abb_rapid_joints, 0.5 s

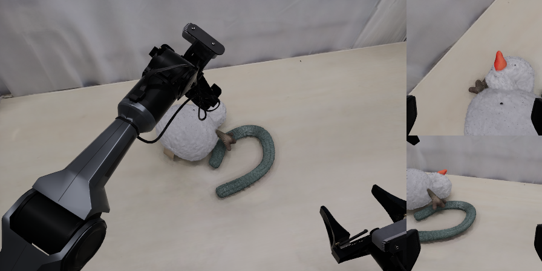R joints 11 1 1 -2 18 -3, 181 -273 207, 95 16 -26, 19 -98 9, 100. L joints -40 127 -122 19 53 5, 501 -17 239, 64 -16 -75, -62 -68 -38, 100. Camera 25 24 746, 53 -8 -84, -15 -99 0
T_ROB_R: MoveAbsJ [10.8,1.0,0.6,-2.0,18.3,-3.5], vmax, fine, tool0;
T_ROB_R: g_MoveTo 99.8;
T_ROB_L: MoveAbsJ [-40.2,127.0,-122.3,18.6,53.2,4.8], vmax, fine, tool0;
T_ROB_L: g_MoveTo 99.8;

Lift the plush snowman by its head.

T_ROB_L: MoveAbsJ [-44.1,139.0,-134.4,19.5,57.7,4.1], vmax, fine, tool0;
